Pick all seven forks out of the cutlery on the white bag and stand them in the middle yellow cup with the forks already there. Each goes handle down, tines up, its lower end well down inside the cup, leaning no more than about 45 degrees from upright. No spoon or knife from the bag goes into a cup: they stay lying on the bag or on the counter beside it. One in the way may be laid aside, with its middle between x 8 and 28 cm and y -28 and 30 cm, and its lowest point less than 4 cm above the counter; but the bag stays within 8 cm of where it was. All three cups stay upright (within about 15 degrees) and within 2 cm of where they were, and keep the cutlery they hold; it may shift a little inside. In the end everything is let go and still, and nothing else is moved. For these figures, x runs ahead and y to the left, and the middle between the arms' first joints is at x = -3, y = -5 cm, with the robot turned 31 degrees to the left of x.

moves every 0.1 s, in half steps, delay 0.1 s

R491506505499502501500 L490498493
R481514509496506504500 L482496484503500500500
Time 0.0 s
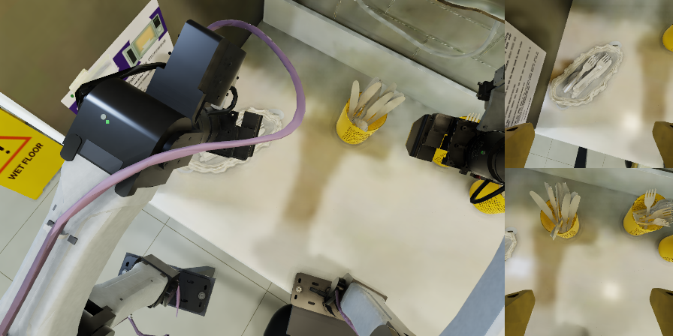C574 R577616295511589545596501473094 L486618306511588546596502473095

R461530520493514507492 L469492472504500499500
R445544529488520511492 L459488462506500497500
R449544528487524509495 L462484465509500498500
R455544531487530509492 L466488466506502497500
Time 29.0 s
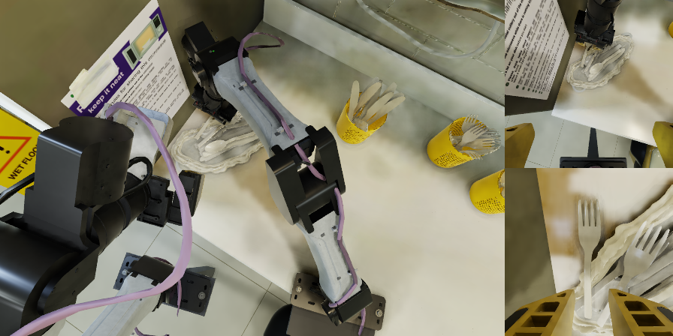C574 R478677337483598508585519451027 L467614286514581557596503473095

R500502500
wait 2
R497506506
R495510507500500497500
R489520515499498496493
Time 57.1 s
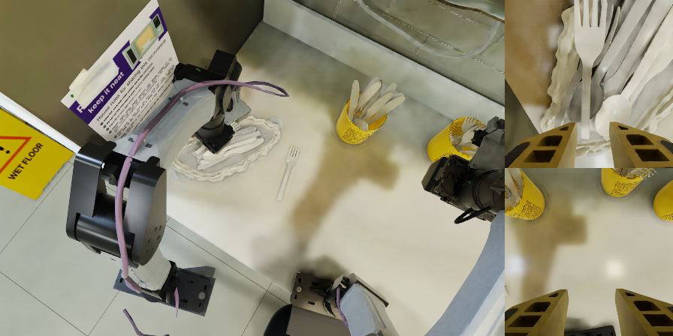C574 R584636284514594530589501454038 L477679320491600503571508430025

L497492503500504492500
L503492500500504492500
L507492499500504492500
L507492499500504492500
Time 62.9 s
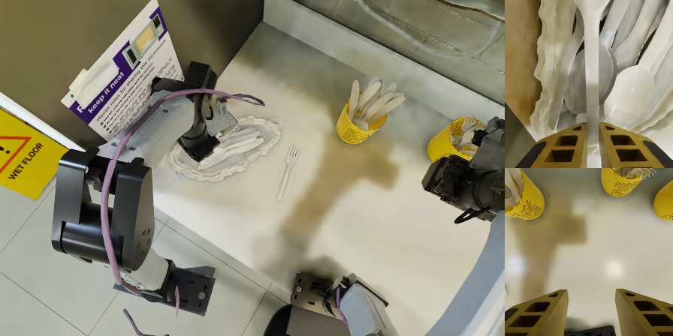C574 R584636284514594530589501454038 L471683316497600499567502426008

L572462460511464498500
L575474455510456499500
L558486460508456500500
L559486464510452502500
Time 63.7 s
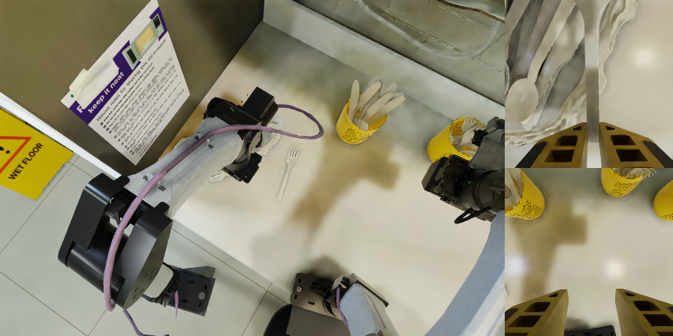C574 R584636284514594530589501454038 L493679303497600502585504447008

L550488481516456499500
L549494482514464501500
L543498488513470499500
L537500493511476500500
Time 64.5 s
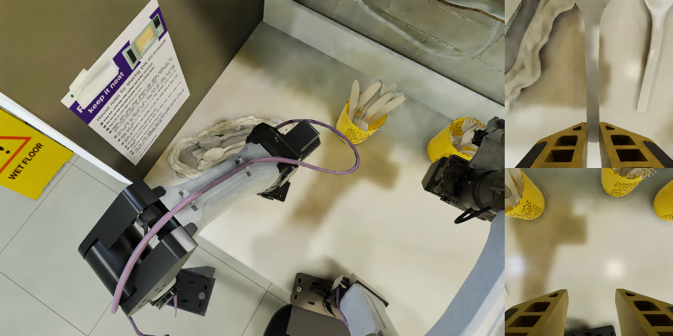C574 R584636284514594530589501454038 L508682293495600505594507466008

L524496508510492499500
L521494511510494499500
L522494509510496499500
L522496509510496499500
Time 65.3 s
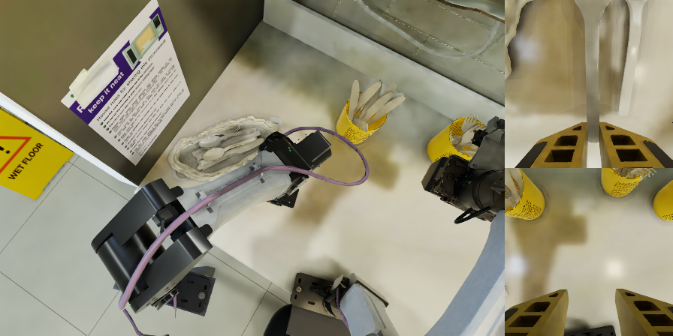C574 R584636284514594530589501454038 L511684291495600506594506468008

L511488515510496499500
L509488516508498500500
L509488516508498500500
L507490513508498500500
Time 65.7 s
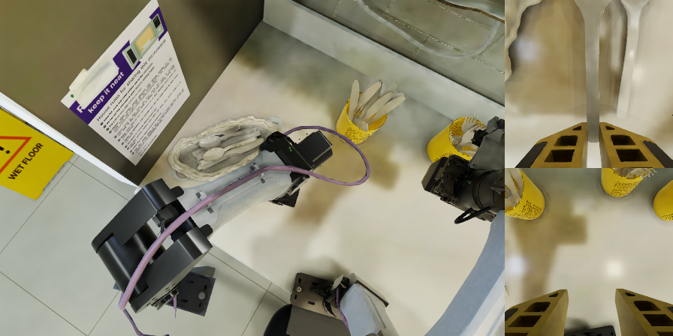C574 R584636284514594530589501454038 L512684291496600507595506468008

L503494506
hold
hold
hold
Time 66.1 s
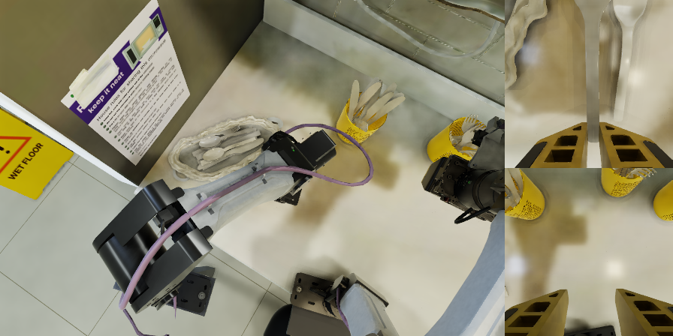C574 R584636284514594530589501454038 L513683292495599510595508469008

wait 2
L506500497
L512502495
L525508488
L533514483499502499500
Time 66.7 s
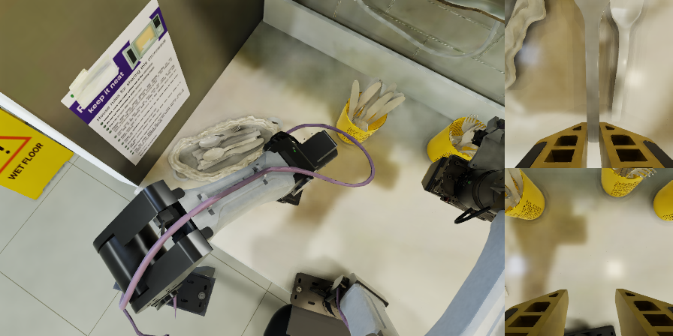C574 R584636284514594530589501454038 L514683292496599510595507469008

L527522486
L522526491
L511524498
L507524499
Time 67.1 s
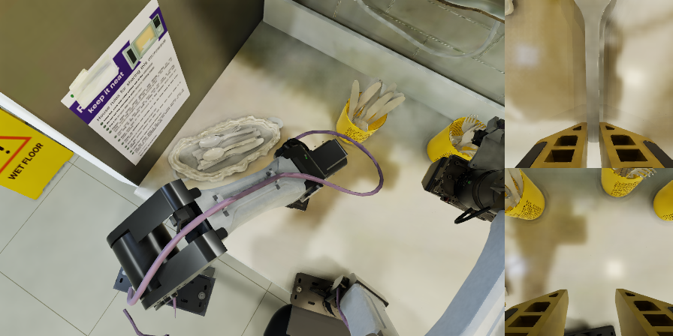C574 R584636284514594530589501454038 L518686290495599510595508468008

L503522497
L499522496
L496522493
L492522491
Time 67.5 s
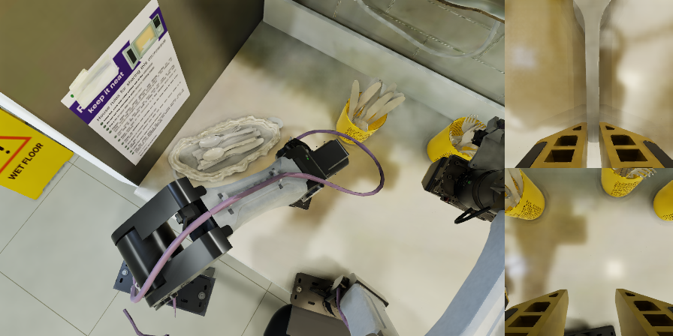C574 R584636284514594530589501454038 L520687291497599511595506469008

L492522491
L491520490
L491518490
L491516490
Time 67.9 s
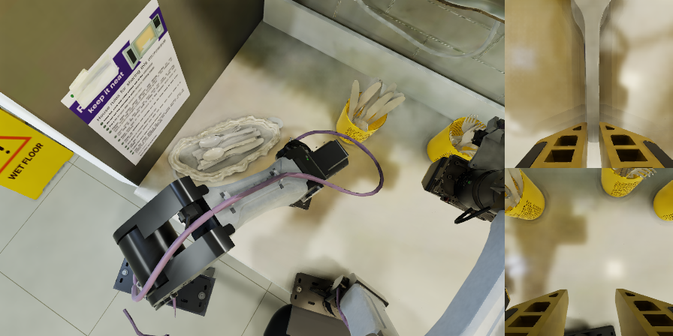C574 R584636284514594530589501454038 L520687291497599512595506469008

L491516490496500504514
L491516490496500504514
L492514491497500503509
L495508494
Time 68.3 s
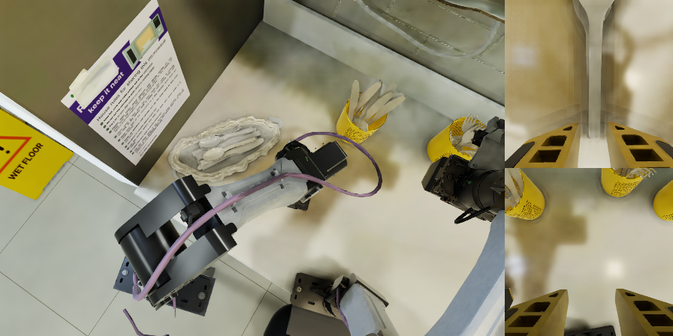C574 R584636284514594530589501454038 L519689291496599511595507469021

hold
hold
L503488500499504499500
L501478499499508501500
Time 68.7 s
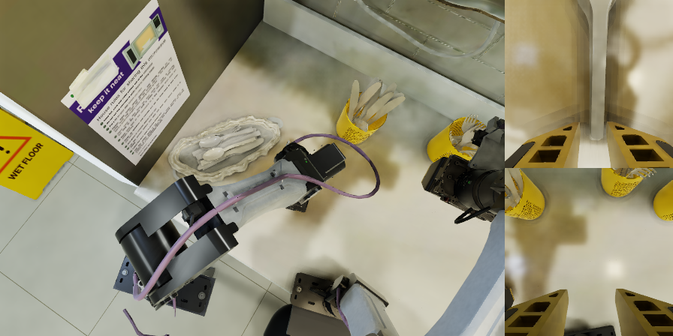C574 R584636284514594530589501454038 L518690290496599510595507469021

L499452501499520501500
L495426507498532504500
L476424527500540503500
L453430543500546503500
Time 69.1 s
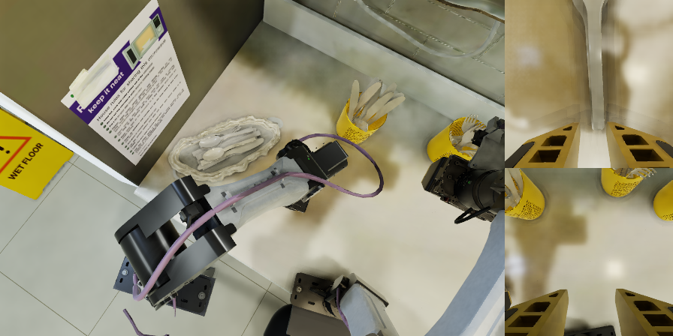C574 R584636284514594530589501454038 L518686290494599509592509461021

L445448543498540504500
L437462547498542507500
L440468550500546506500
L441468551501546504500
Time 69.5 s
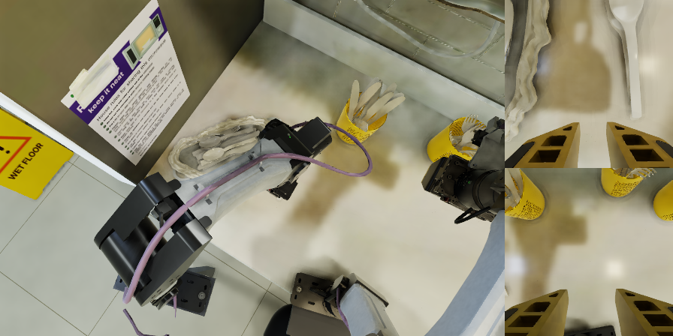C574 R584636284514594530589501454038 L509681298493599508582511444021

L437468558503546503500
L434468558503548503500
L437470556503548503500
L437470558503548503505
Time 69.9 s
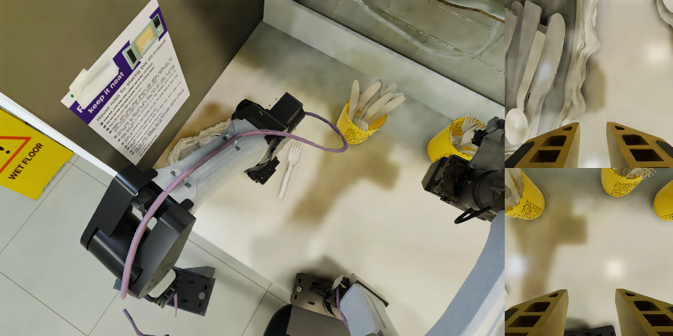C574 R584636284514594530589501454038 L499680306492599508573511433021

L438468560504550504505
L447468557506546503500
L451470556506542503500
L457476551504536502500
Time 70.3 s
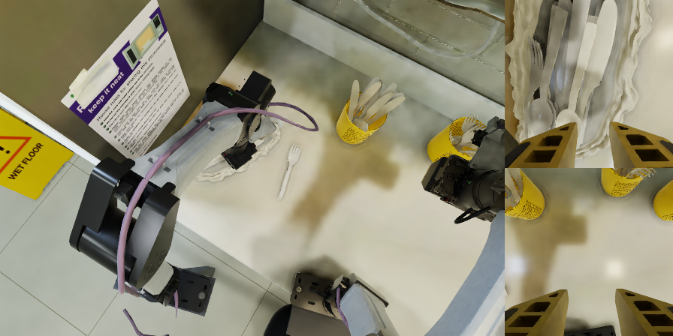C574 R584636284514594530589501454038 L489679314492599509559512420025

L467480541504528502500
L473486536503520500500
L478492532503514500500
L480494532501510499500
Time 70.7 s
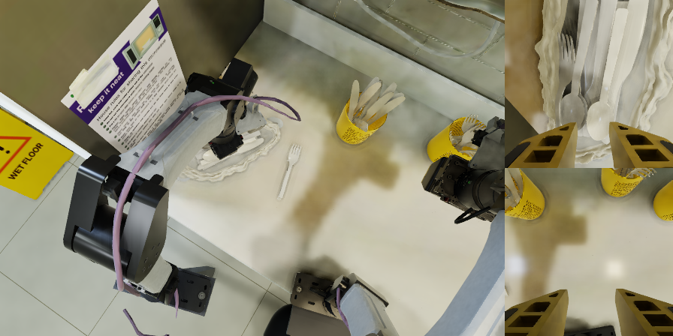C574 R584636284514594530589501454038 L483677319492599510550513414025

L482494530503506497500
L488492528504506499500
L489492526504506499500
L490492528504504499500
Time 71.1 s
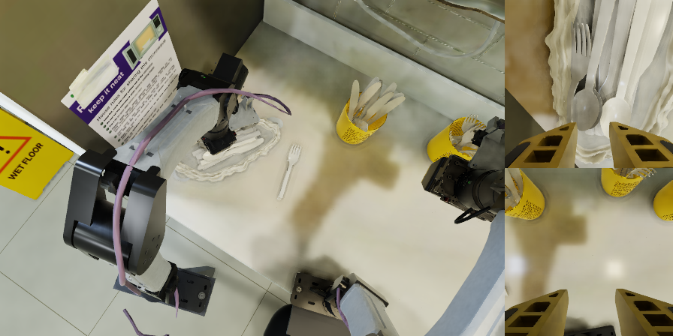C574 R584636284514594530589501454038 L480678321491599510549513414025

L489492529506504497500
L488492528506504497500
L492490524506504497500
L496490520
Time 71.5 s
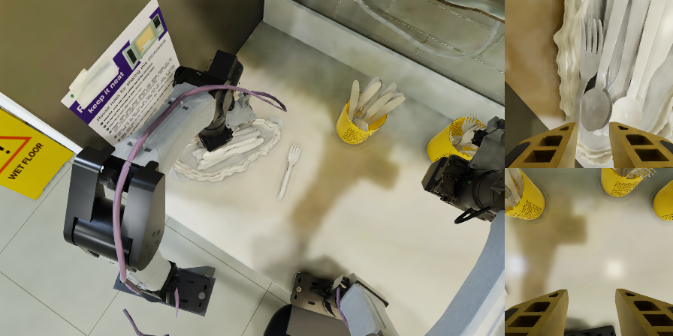C574 R584636284514594530589501454038 L478678323491599510549513414025

L499490517
L499490517
L501490516
L499492514
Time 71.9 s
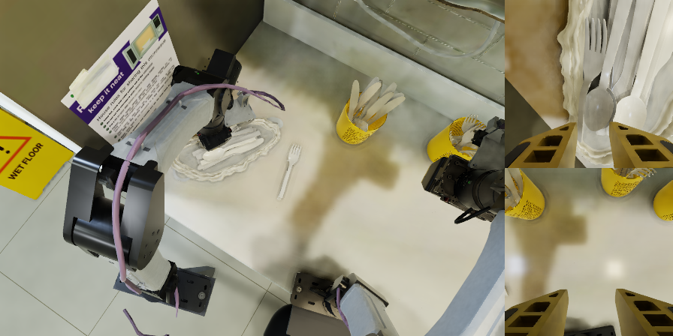C574 R584636284514594530589501454038 L477678324491599511548514413025

L502494509
L501498504
hold
hold
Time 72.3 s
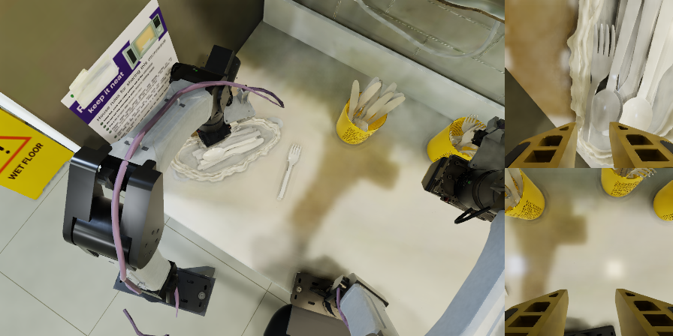C574 R584636284514594530589501454038 L477677325492599512547515413025

hold
L494502497496500504500
L489504494493502510500
L474508486484504521500
L460512477476506530500
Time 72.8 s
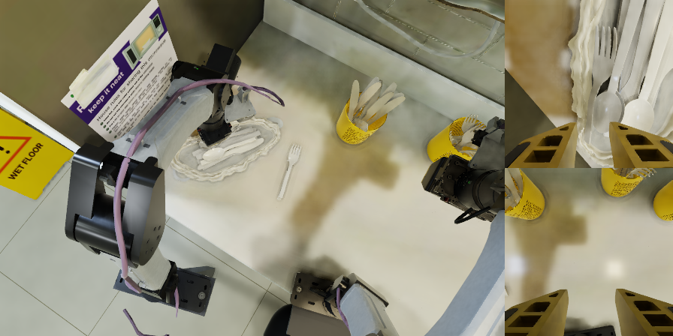C574 R584636284514594529589501454038 L477678326491599511547514413025

L449512471473508539493
L441512465470510544493
L443510468473510539495
L450510473476508533500
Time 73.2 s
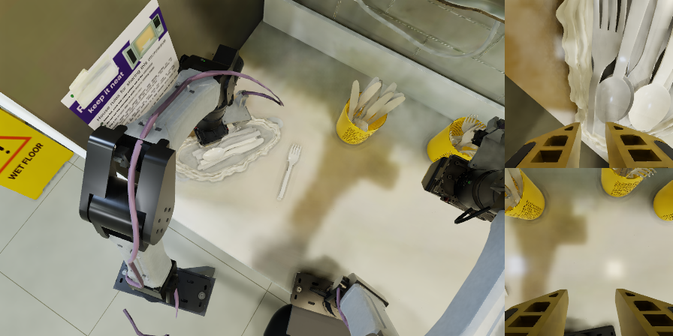C574 R584636284514594529589501454038 L472680324477597501542511410019

L460510480484506523500
L467512487491504517500
L474508489494502511500
L479512489494502508500
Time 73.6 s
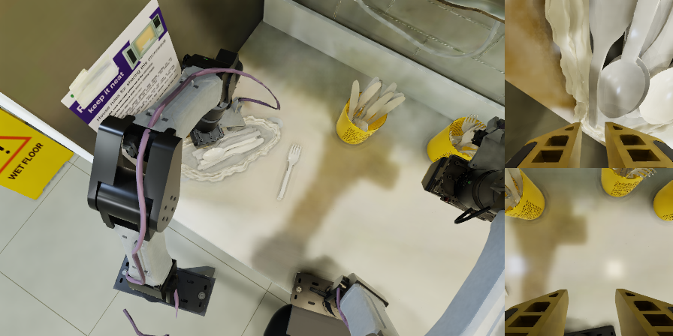C574 R584636284514594529589501454038 L468682324468595496539509408018

L482518489494502508500
L486518488494502508500
L486520485495502507500
L488518484495500507500
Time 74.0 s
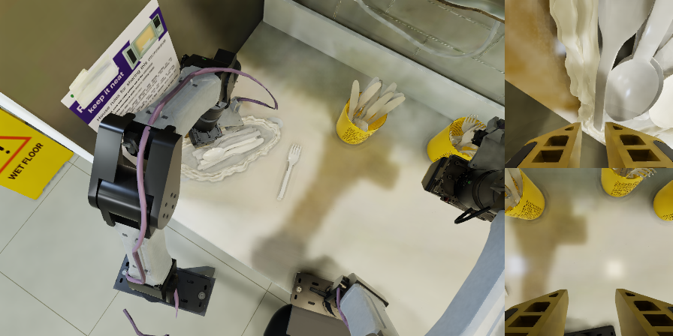C574 R584636284514594529589501454038 L467684324468595496538509408018

L488518484494500505500
L488516487495500507500
L488516484495500507500
L487514482493500507500
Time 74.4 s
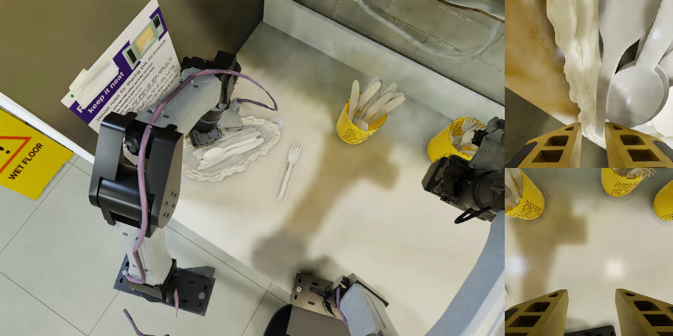C574 R584636284514594529589501454038 L467685324468595496538509408018

L487512482493500507500
L488512484493500507500
L488510484495500507500
L488508484495500507500
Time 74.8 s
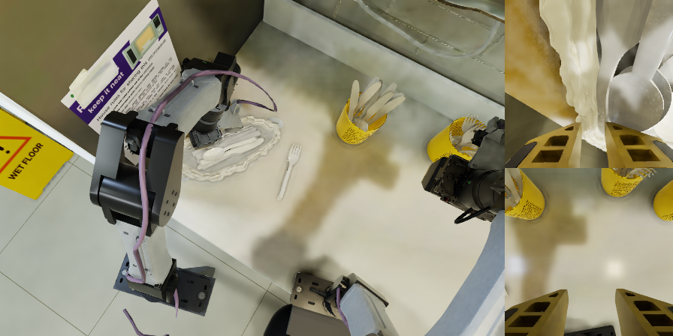C574 R584636284514594529589501454038 L467686324468595495538509408018

L489508485495502507500
L489508485495500507500
L488508484495500507500
L492506486494500505500
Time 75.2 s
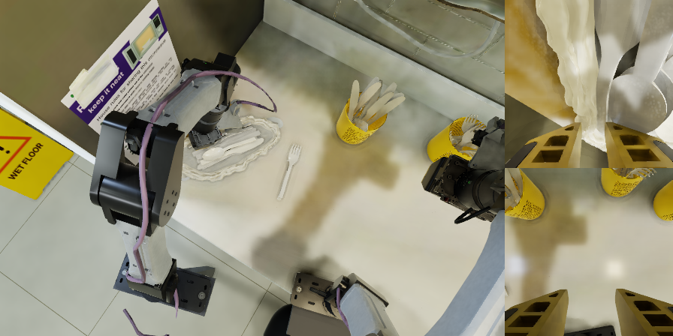C574 R584636284514594529589501454038 L466686324467594495538509408018

L493504490
L499502493
L499500493
L499500493
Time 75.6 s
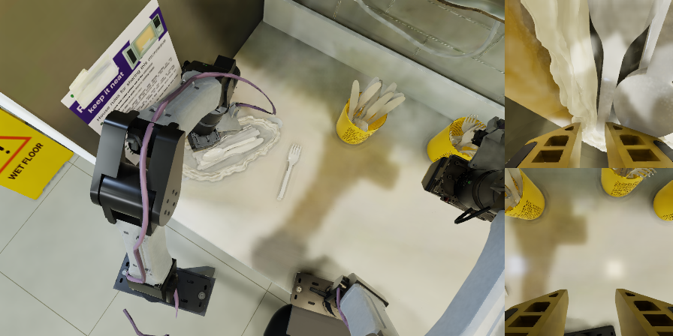C574 R584636284514594529589501454038 L466687323465594495538509408018

L499500493
L500500494
L500500494
L500500497
